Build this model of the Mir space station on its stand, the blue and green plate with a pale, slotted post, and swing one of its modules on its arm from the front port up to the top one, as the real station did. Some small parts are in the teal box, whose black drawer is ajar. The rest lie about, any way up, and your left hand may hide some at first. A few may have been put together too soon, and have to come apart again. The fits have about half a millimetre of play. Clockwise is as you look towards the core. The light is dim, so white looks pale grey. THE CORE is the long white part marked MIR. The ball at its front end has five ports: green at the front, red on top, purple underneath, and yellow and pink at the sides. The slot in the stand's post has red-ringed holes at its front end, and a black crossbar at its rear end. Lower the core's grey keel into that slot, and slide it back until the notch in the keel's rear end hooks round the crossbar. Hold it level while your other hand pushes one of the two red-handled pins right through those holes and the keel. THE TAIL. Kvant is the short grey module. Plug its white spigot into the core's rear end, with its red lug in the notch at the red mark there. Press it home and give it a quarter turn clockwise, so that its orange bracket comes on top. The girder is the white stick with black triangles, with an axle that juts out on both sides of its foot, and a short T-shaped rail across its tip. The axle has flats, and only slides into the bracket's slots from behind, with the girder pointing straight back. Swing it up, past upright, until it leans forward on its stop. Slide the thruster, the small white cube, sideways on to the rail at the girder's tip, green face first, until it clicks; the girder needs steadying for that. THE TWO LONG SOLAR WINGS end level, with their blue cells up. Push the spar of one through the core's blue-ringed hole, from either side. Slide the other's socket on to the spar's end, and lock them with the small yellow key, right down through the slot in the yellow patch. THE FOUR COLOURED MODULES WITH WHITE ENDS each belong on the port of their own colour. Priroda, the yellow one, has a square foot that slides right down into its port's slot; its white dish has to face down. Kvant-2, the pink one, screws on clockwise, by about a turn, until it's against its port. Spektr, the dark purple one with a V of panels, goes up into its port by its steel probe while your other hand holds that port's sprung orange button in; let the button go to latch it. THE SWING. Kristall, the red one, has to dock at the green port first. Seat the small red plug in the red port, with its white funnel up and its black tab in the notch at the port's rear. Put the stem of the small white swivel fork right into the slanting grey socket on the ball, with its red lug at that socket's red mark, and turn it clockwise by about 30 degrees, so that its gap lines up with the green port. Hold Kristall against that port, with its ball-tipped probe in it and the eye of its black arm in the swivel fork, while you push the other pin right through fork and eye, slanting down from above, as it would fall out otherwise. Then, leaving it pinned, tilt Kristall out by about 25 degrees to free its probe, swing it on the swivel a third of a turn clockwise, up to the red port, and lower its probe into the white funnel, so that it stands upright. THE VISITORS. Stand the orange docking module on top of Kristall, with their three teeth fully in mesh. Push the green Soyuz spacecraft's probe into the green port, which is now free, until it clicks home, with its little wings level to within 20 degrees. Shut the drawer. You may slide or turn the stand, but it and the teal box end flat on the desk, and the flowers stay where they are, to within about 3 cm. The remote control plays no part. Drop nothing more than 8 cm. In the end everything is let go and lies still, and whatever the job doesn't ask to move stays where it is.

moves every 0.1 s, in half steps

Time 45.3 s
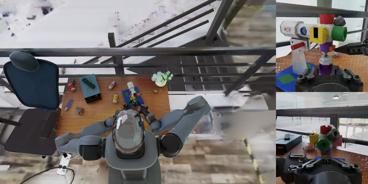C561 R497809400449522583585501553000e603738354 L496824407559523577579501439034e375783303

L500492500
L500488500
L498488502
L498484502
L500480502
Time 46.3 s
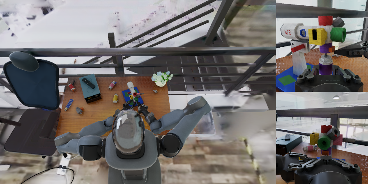C561 R497809400448521583585501553000e603737354 L496822406558524577580501439034e374783304

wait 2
L500502498
L500504498
L502504498496502498490
L502502498495502495490
L500496502
L498492504
L498490504
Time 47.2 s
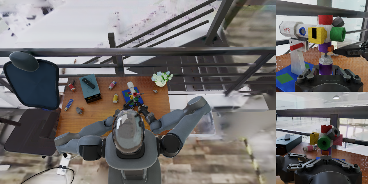C561 R497809400448521583585501553000e603737354 L497822406560525576579498439034e374783303

L498486504
L498486504
L497482506
L497478506
L499474508
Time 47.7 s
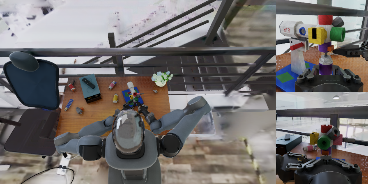C561 R497809400448521583585501553000e603737354 L496822405560527576579498439034e373782303

L500500500500500500490
hold
hold
hold
hold
L500502502
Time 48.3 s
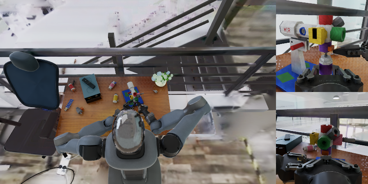C561 R497809400448521583585501553000e603737354 L496822405559527576579498439034e374782303

L502504502
L502504504502500498490
L501504506502500496490
L500504504
L498506502
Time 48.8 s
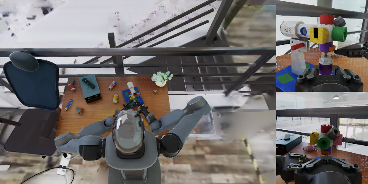C561 R497809400448521583585501553000e603737354 L497823406560524576579497439034e374783304

L500502500
hold
L502502500
L502500502
L502498502
L500494504
L500490504
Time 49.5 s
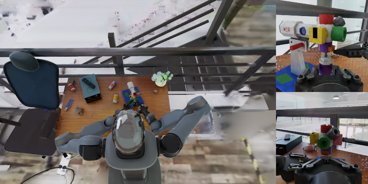C561 R497809400448521583585501553000e603737354 L497823406560525576579497439034e374783304

L498486504
L498488502
L498484502
L500482502
L502478504
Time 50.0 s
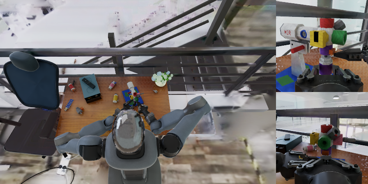C561 R497809400448521583585501553000e603737354 L497821406560525576579497439034e374782304

L500484502
L500484502
L500484502
L500486502
L500486502
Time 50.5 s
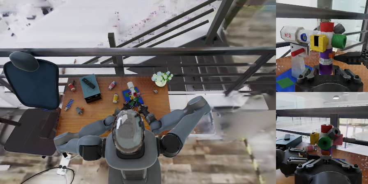C561 R497809400448521583585501553000e603737354 L497819407560525576579497439034e373782304

L500488502
L500492502
L500492502
L500492502
L500492502
L500492502
L500492502
L500494502
L500500500
hold
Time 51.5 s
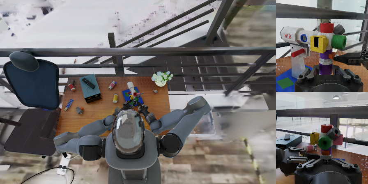C561 R497809400448521583585501553000e603737354 L497818407560525576579497439034e373782304

hold
hold
hold
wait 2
R503500494
R503500490
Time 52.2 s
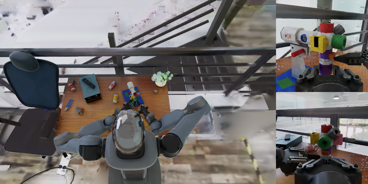C561 R497809400448521583585501553000e604738354 L497818407560525576579497439034e373782304

R505500489
R505502489
R506504487
R508508487
R505508491
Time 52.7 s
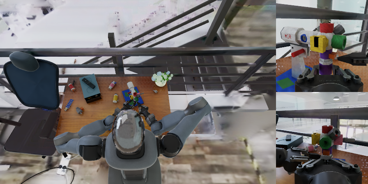C561 R498808398448520583585501553000e604738353 L497818407560525576579497439034e373782304

R505506495
R502506496
R502506496
R502506496
R502506496
R502506496
R502506496
R502504498
hold
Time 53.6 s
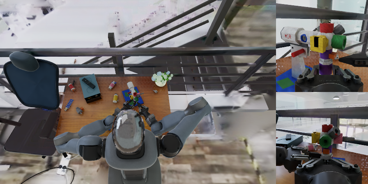C561 R498809397448521583585501553000e605738353 L497818407560525576579497439034e373782304

hold
L500502500
hold
L500504500
L500500500
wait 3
L500500500500500500514
L500500500500500500511
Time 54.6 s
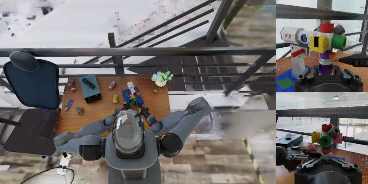C561 R498809397448521583585501553000e605738353 L497818407560524576579497439038e373782304

L500500500500500500510
L498508500
L498508500
L498508500
L498508500
R511498477500498498500 L480500480
R523496454503494494500 L465492458
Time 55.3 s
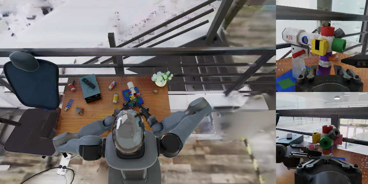C561 R500809394447521582584499554000e606737351 L495817404560524576579498439044e371779302

R530488471506488487540 L456486445498498504512
R528478499508480481540 L456482443497496506512
R519474512510484487540 L471486456500498504508
R521478512510488487529 L459492475499498506500
R519480508508484483517 L437498489497494510500
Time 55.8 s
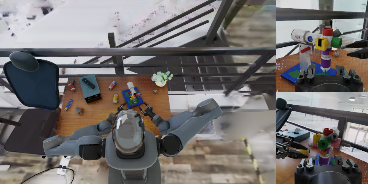C561 R505805393439524575574485565050e614725343 L483814395557528578581501441055e363768295

R521476512510484485509e537458444 L430496494497494512500e471446470
R519476512510484487500e535466442 L440500511497496510500e482462478
R523480513510484485500 L442510530497496508500
R522478515510484483500 L437516543499494508500
R517484512507492489500 L454512531499496506500
